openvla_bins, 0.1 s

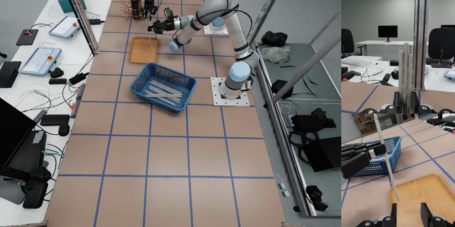R -172 -724 1333, -7 100 -5, -95 -5 30, 35. L -149 -594 1224, -98 20 -2, -19 -86 48, 19. Camera 1024, 4 -48 -87

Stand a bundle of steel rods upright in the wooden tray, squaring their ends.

128 135 129 118 116 121 106 127 127 132 128 128 128 1
